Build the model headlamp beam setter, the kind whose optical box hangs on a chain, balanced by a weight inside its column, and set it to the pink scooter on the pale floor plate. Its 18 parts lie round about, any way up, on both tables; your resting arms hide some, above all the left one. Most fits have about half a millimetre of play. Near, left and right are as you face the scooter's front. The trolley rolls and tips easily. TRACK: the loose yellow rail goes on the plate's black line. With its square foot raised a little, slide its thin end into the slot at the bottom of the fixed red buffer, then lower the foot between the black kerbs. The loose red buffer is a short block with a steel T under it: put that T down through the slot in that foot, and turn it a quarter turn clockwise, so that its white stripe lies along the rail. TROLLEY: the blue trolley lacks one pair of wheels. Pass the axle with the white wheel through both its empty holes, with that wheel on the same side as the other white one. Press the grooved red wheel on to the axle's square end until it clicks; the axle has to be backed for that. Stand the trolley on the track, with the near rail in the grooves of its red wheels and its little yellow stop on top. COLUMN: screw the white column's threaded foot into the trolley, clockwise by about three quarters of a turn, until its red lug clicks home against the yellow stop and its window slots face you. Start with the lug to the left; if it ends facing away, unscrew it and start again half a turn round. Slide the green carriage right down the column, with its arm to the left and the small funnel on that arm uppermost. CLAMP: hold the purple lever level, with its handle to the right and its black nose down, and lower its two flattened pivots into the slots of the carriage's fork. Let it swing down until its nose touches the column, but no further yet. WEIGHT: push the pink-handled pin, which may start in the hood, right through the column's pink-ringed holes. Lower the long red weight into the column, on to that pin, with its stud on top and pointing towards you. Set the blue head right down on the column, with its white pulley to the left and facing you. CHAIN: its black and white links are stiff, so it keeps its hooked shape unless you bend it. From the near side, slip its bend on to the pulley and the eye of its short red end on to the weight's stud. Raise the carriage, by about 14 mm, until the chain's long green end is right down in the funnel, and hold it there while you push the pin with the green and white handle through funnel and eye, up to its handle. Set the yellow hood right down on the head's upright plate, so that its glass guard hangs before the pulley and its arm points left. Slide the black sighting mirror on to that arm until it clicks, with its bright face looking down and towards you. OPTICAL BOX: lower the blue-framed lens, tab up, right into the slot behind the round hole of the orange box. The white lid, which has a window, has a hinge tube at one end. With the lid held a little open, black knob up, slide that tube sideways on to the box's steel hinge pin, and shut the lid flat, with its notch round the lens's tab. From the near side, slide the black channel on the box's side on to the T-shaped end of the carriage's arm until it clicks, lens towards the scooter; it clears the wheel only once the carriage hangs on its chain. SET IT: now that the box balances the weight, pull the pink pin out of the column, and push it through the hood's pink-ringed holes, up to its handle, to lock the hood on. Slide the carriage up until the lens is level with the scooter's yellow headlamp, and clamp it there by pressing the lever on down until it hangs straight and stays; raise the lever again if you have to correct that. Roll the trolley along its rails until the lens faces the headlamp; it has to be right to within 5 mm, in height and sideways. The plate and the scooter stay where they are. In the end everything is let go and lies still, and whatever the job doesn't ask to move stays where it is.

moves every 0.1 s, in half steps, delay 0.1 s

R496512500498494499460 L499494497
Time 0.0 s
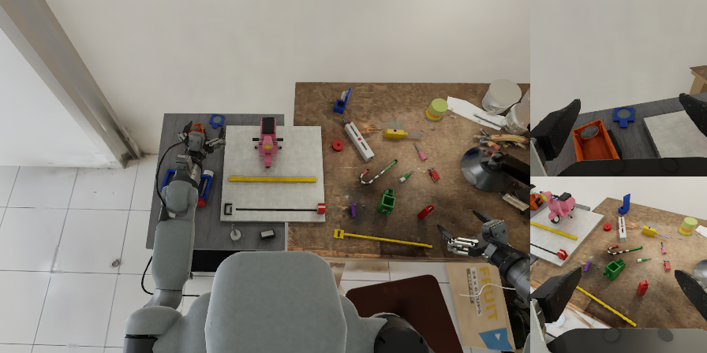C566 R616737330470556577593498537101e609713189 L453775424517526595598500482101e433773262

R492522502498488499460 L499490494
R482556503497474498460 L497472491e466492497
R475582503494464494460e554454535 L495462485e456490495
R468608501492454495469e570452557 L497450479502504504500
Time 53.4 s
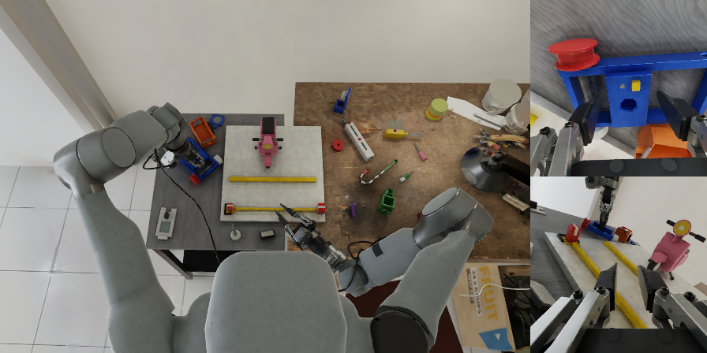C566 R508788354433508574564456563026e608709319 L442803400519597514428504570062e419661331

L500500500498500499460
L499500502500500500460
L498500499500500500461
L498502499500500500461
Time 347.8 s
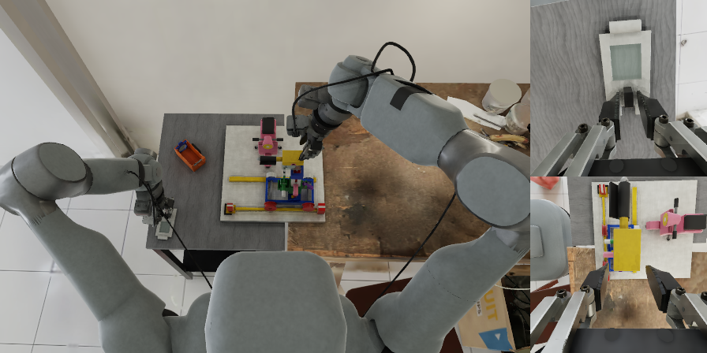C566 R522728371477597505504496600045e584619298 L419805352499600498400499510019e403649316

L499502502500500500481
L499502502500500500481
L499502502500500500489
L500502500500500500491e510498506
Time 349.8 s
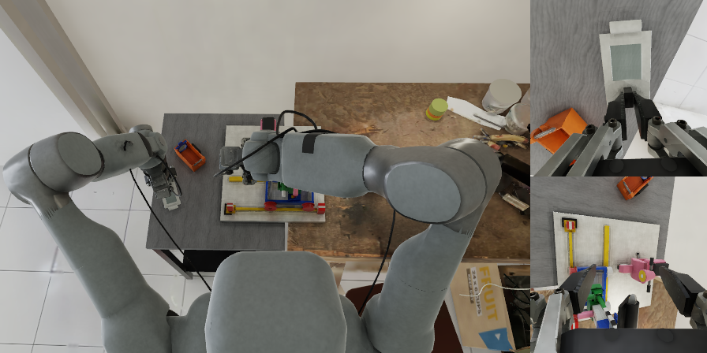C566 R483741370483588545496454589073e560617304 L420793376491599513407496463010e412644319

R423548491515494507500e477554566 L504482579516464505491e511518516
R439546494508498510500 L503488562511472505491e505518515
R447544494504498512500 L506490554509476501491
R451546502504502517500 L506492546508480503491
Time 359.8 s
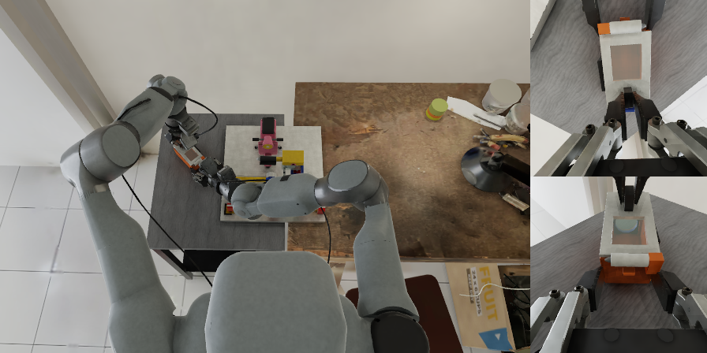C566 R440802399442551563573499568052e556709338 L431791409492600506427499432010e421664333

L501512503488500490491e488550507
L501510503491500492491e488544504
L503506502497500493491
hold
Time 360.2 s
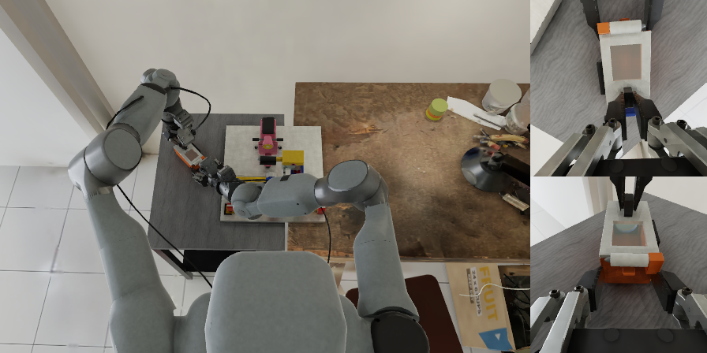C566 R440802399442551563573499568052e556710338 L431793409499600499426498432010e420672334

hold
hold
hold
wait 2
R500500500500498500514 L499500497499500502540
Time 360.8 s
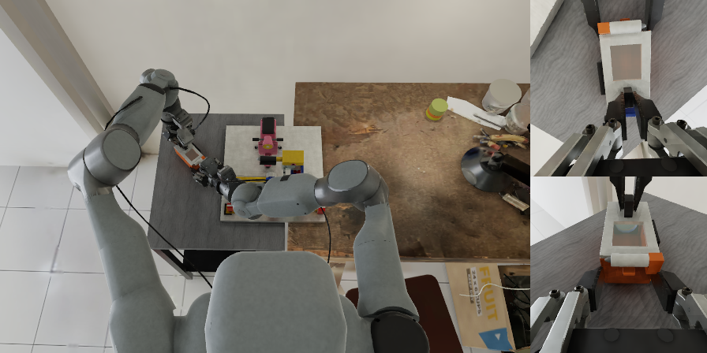C566 R440802399442551563574499568052e556710338 L431793410500600499427499432010e419673334

R500500500500498500506 L499498497499500502540
L500498500500500500540
R503500502 L501498503500500500533
R503500502 L499498502500500500520
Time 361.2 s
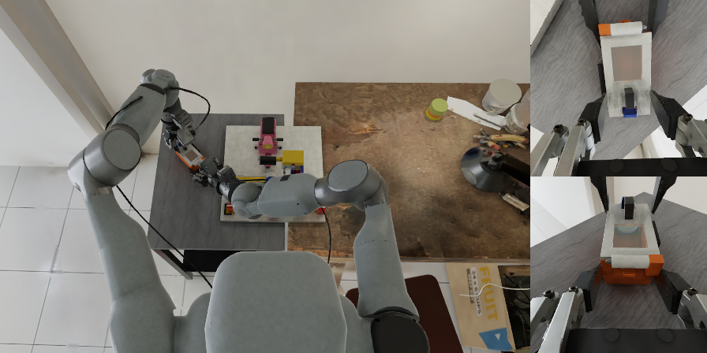C566 R439802399441551563573499569058e556709338 L431794409500600498426498432057e419673334

L499498502500500500511
R507498497
R509496494
R517488485
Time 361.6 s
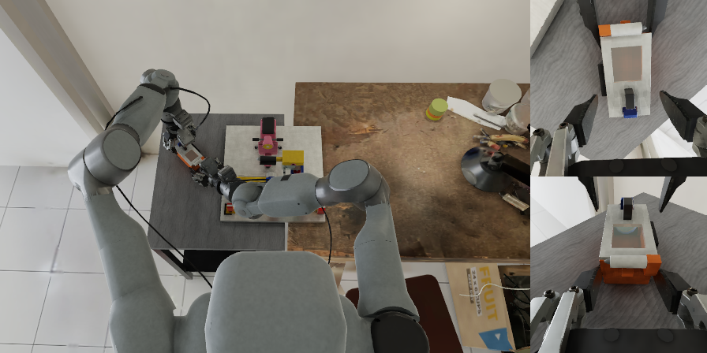C566 R440801399442551563573499568058e558708338 L431794409500600498426498432067e419673334

R523482475 Le488508497
R531476463499502502500 L499494502e486508496
R534472455496502502500 L501490503
R544466438487506509500 L502476501502498501500
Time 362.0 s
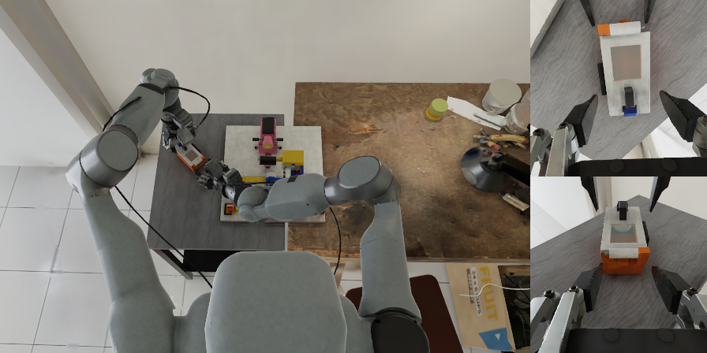C566 R445797394442551564574500567058e563705338 L431793409500600498426498432067e417673333

R553458429481510514500 L503464499503500502500
R561454416475514520500 L516464486514500511500
R565452409472518525500 L522476474524500522500
R577458407466520528500e594476472 L545492445532504532500e486424470
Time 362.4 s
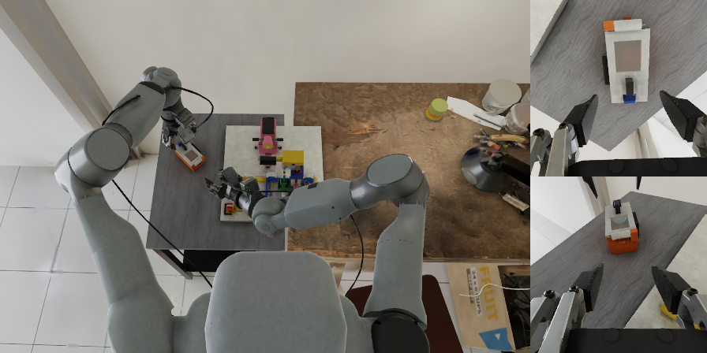C566 R458789381442553562579517559058e579701336 L432787410493600506428499430067e416666331

R579464406464522529500e595474466 L552506434539504539500e507440481
R587468413464522529500 L565514425537508535500
R591478413461522532500 L558516428532508535500
R597484422458526532500 L536512447522504526500
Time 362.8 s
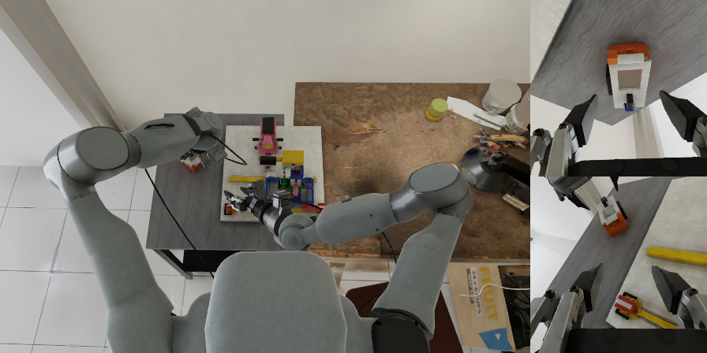C566 R478782363441556557580550534058e603698324 L441787400465586537428501430067e420655329

R597488427457528534500e614496404 L525512464512504515500
R600496436457528534500e607486393 L506506487506502506500
R606508442457528534500 L503506492
R609520456457528534500
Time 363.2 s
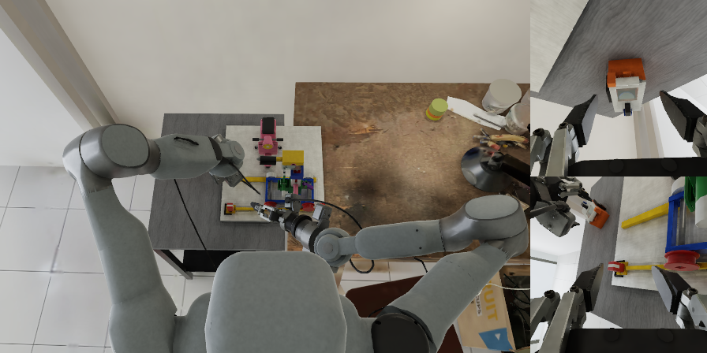C566 R499781351437558552567574500058e625697304 L444788395460582542427500432067e426655331

R609532463457530534500e572476377 Le488510500
R602538482462528530500e546472406 Le486510500
R594544494465524525500
R567534503476516515500
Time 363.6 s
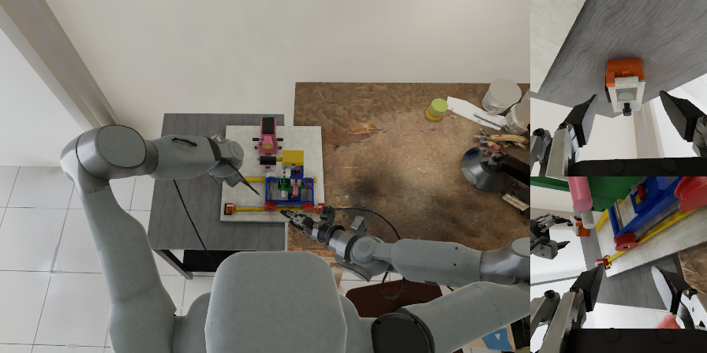C566 R515786345433557548548582470058e636694284 L444788395460581542427499432067e424656331

R546526503487510509500
R517512499494504506500e501490503
R511510498e498490511
hold
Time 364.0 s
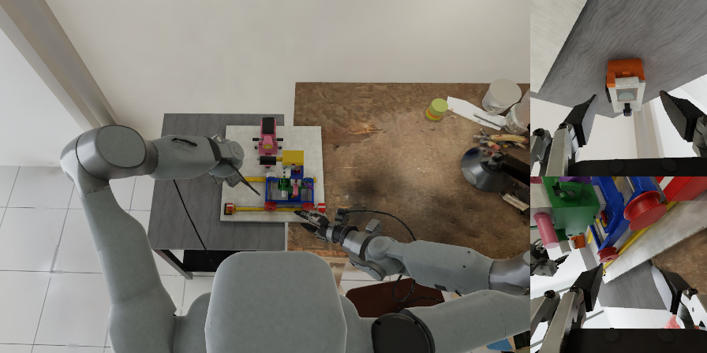C566 R523790346432556547541582460058e638692279 L444788395460581542427500432067e424656331

hold
hold
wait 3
L500514500
L497528501
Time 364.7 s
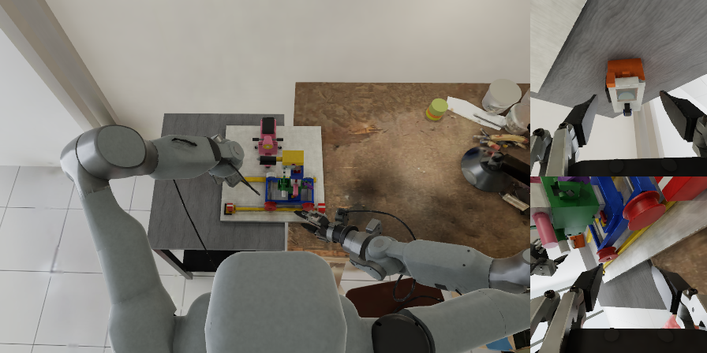C566 R523790346432557547541582460058e638691279 L444788395460581542427500432067e424657331

L495540504502498501500
L494540506
L497536505
L497520505e492524505
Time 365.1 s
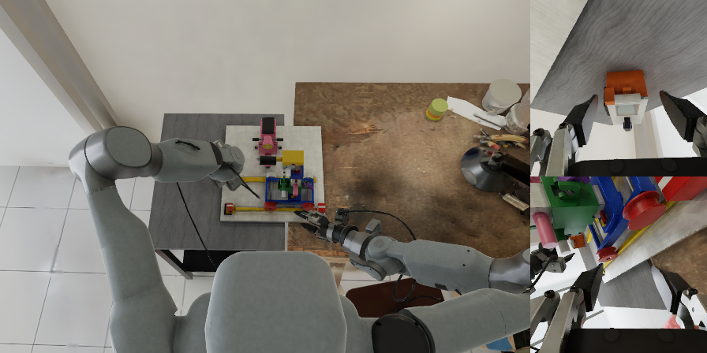C566 R523790346432557547541582460058e638691279 L443796395460581542427500431067e425661333

L495514508e489522502
L495514508
L492514509
L492512509
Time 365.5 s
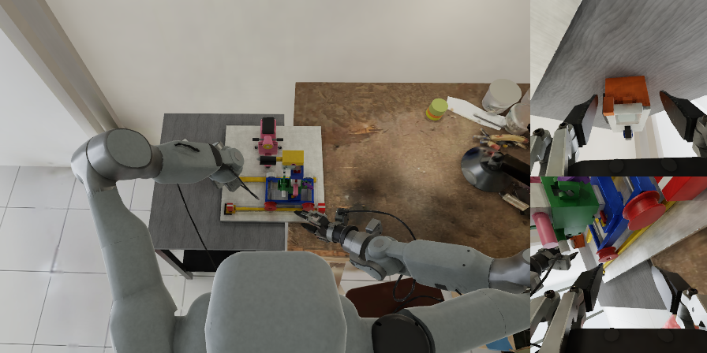C566 R523790346432557547541582460058e638691279 L442799397460581542427500431067e424666334

L494508506
L494508506
L495510508
L493508507
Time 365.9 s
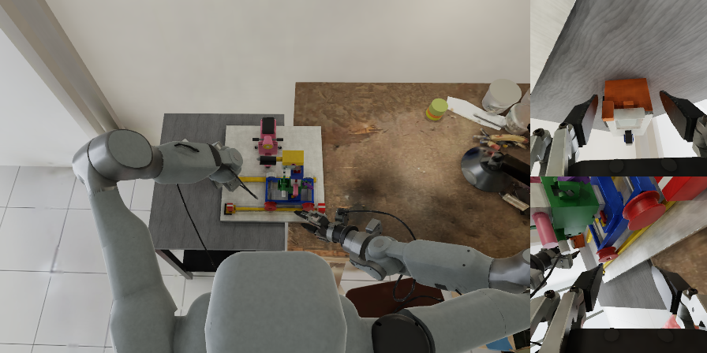C566 R523790346432557547541582460058e638691279 L441801398460581542427500431067e424667335

L494504506e491510499
L498500503e491508499
hold
hold
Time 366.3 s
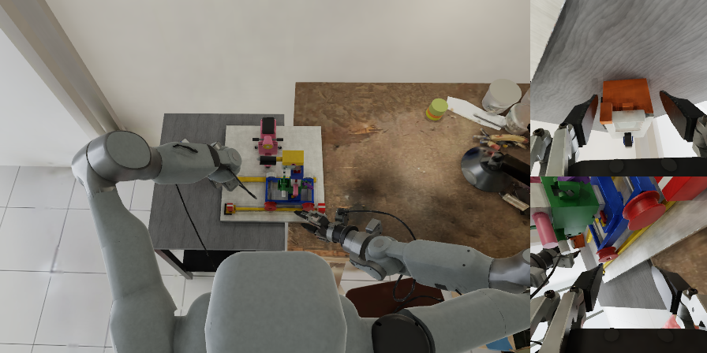C566 R523790346432557547541582460058e638691279 L441802398460581542427500431067e423668335

hold
L500500504500498500460
L500500504501498498460
L501500503501500498460
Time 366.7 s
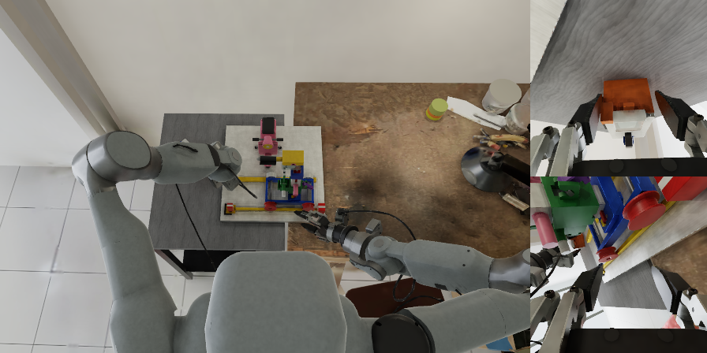C566 R523790346432557547541582460058e638691279 L441802398459581542428500431055e423669335

L502500501500500500460
L500500500500500500460
L500500500500500500460
hold
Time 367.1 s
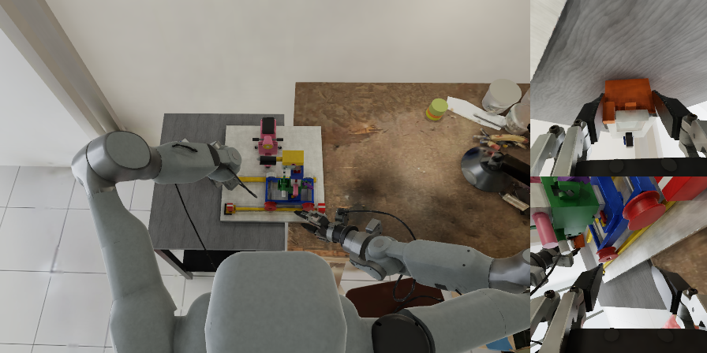C566 R523790346432557547541582460058e638691279 L441801398459581542428500431052e423668334

hold
L502496501
L502490501
L505476496500502500490
L511464490500504500490
L531454474500512500490
L546450461500520500490
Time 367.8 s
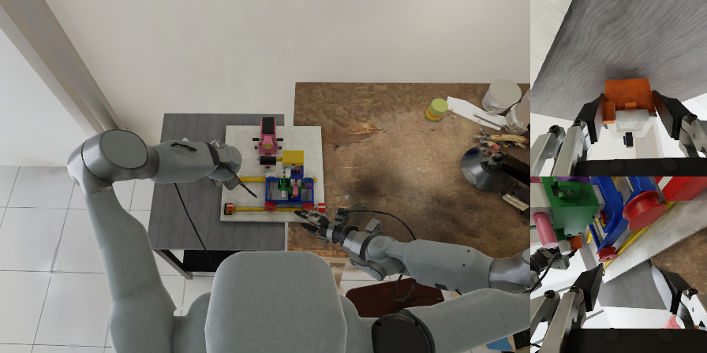C566 R523790346432557547541582460058e638691279 L442797397460581543427500432052e422665333

L556458450500522500490
L554468449500522500490e491474487
L557472448500522500490e492480490
L537484464498514499490
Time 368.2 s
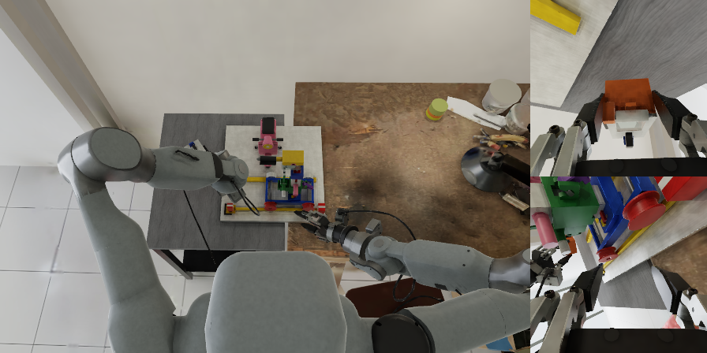C566 R523790346432557547541582460058e638691279 L453789387467581549417500445052e422658331

L539486465498514499490
L545482460500518500490
L560480448500524500490
L540486464500516500490
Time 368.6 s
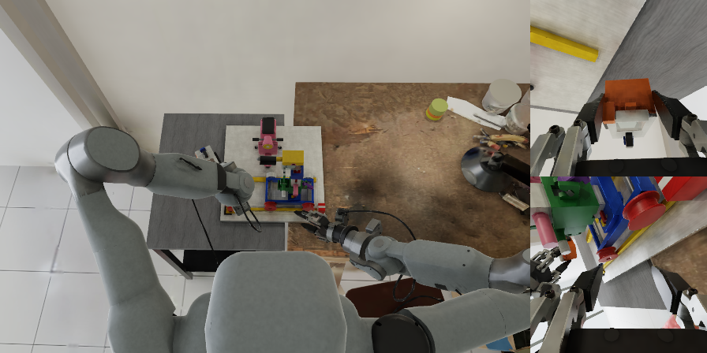C566 R523790346432557547541582460058e638691279 L460786380472581551412500453052e422655330

L540488464500516500490e498502499
L548488459502520501490e499504502
L560492443498522499490
L540496459498516499490
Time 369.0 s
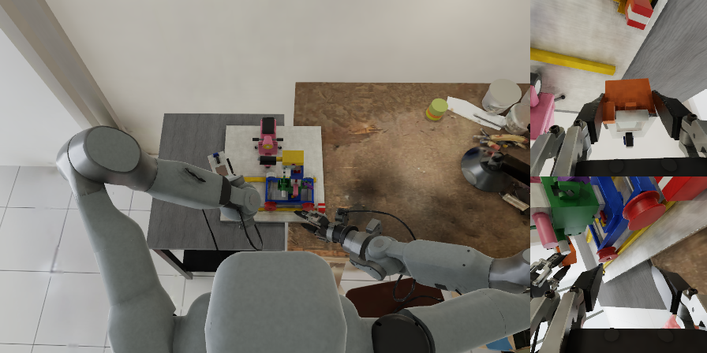C566 R523790346432557547541582460058e638691279 L469784373479581555407500464052e423654330

L538494463500516500490
L546492458502520501490e507512507
L559494445500524500490e507520512
L536500462498512499490
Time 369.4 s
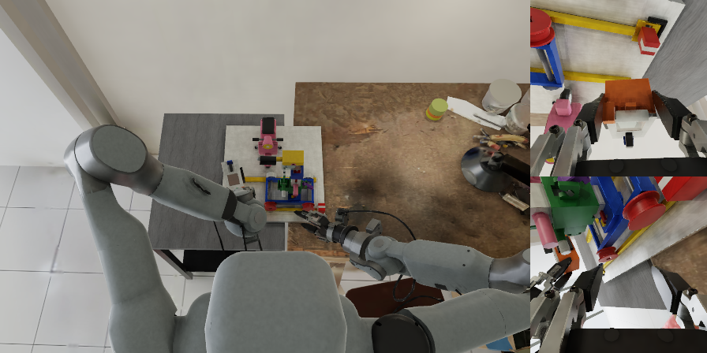C566 R523790346432557547541582460058e638691279 L478782365486580558403499477052e426655331

L535502463498514499490
L547500456500518500490e510526514
L545502455500518500490e503536514
L541506458498516499490
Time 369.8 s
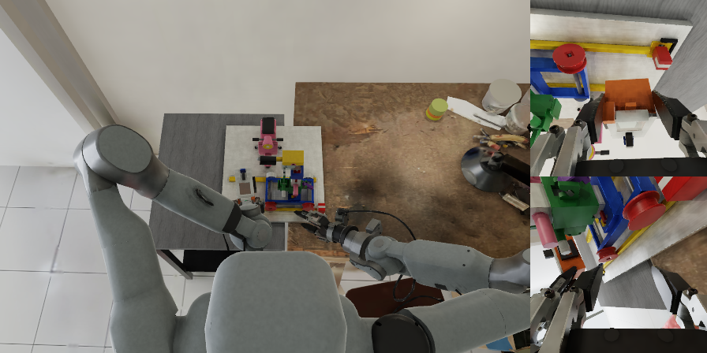C566 R523790346432557547541582460058e638691279 L486782357492580559401499488052e428658333

L537506464498514499490
L528504475500510500490e495534508
L524504482500508500490e485546509
L524508477497508498490
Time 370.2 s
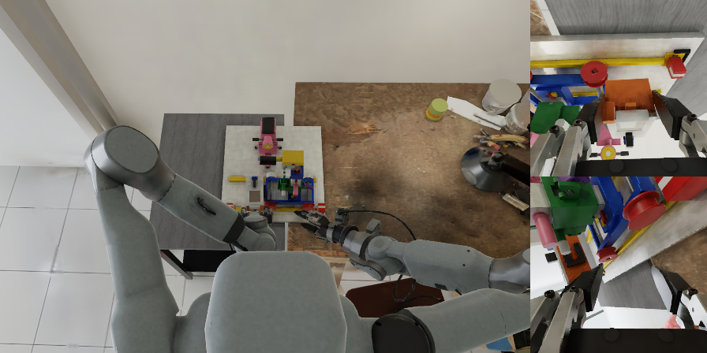C566 R523790346432557547541582460058e638691279 L492783352497580560400499496052e429663335

L526504478498508499490
L516502486
L516502494500504500490e488536504
L515502495500504500490e481544504
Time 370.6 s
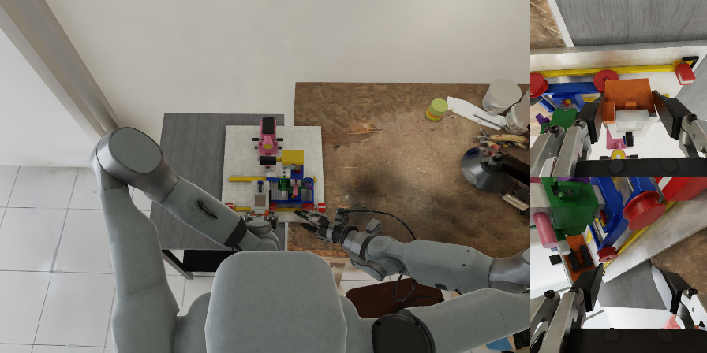C566 R523790346432557547541582460058e638691279 L496784349499580559400499500052e430668336

L517504492498504499490
L517502496
L514500500
L512500503e493524503
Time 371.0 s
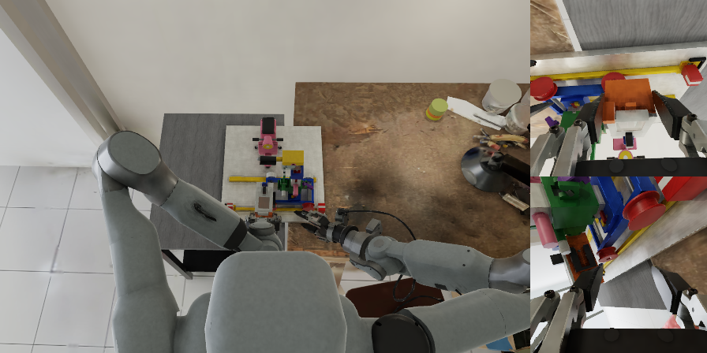C566 R523790346432557547541582460058e638691279 L499784348501581559400499502052e428674337

L509500504e487526501
L505502503
hold
hold
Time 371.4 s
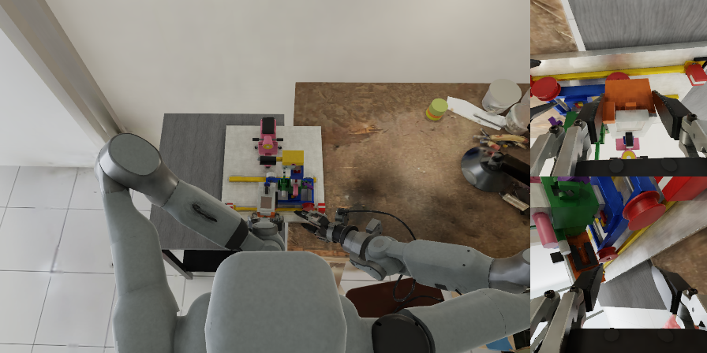C566 R523790346432557547541582460058e638691279 L500785348501581559400499502052e428676338

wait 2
L502498504500502500490
L504498505
L506498509499502502490
L509498513
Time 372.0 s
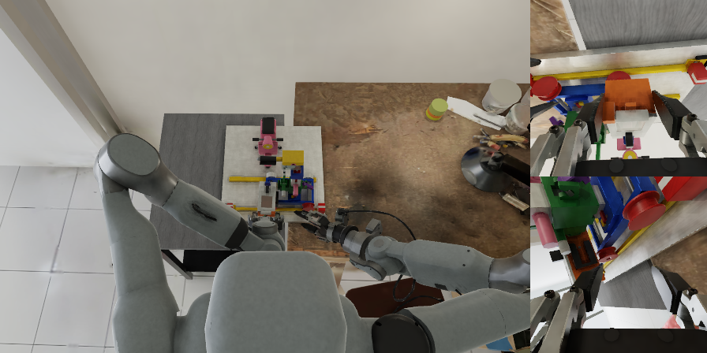C566 R523790346432557547541582460057e638691279 L500785349501581558400499504052e427676337

L507496514e491506499
L503498514e488506497
L501500513
L501498513
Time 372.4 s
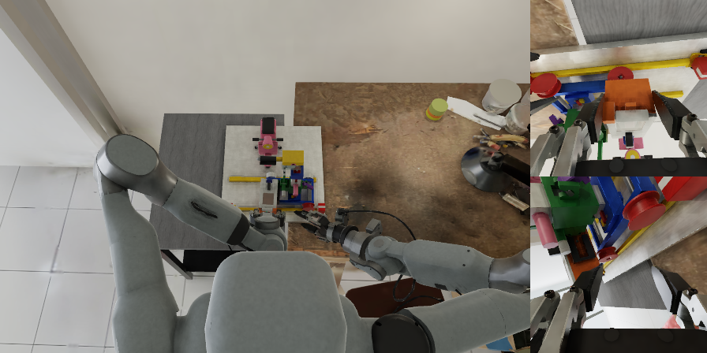C566 R523790346432557547541582460057e638691279 L501784351501581558400499504052e426677337

L501498510
L501496510
L501496513
L500496514
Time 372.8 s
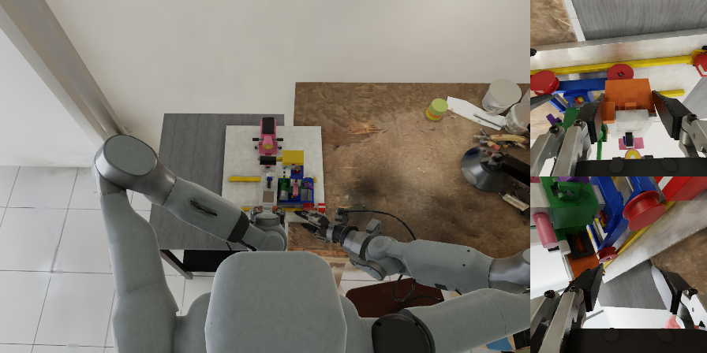C566 R523790346432557547541582460057e638691279 L501784353501582558400498504052e426677337

L501496517
L500496519
L500494522
L500494522
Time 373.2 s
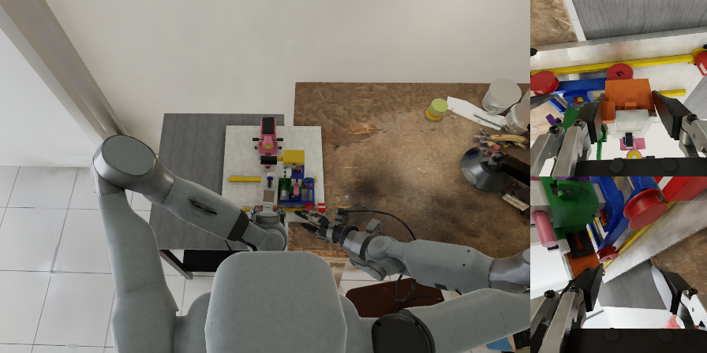C566 R523790346432557547541582460057e638691279 L501784353502582557400498505052e425677337

L499494521
L499496513
L500496507
L500496507
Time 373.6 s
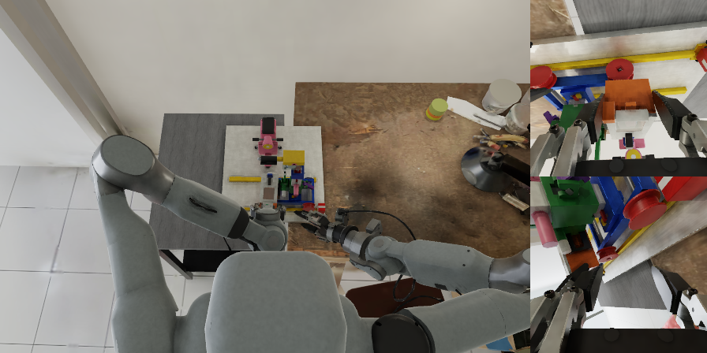C566 R523790346432557547541582460057e638691279 L501784355501582558400499504052e425677337

L500496507
L500496507
L500496507
L498496506
L500498504
L501500506
L501500510
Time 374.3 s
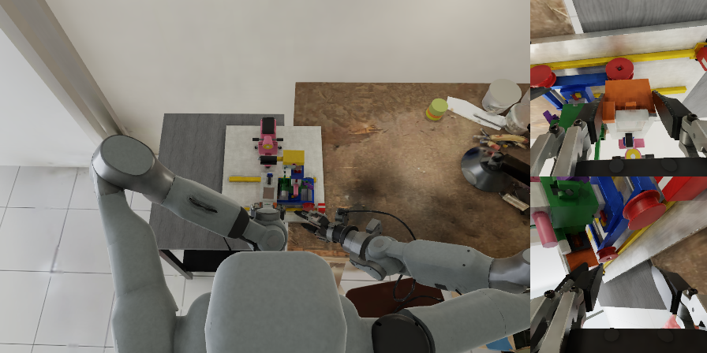C566 R523790346432557547541582460057e638691279 L501784355501582558400498504052e425677337

L501502513
L501502513
L501500513
L501500510
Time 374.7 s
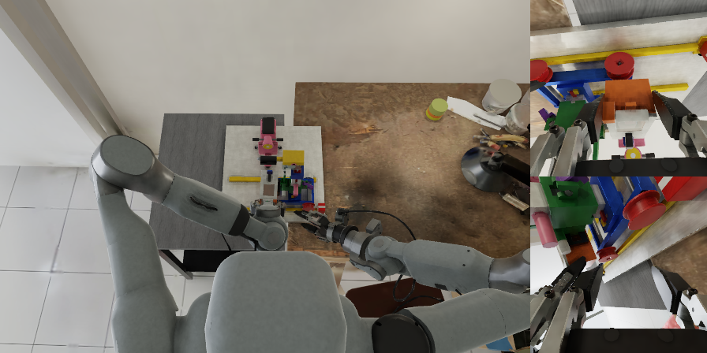C566 R523790346432557547541582460057e638691279 L501784358501581558400498504052e425677337

L501500510
L501500510
L501500513
L501502510
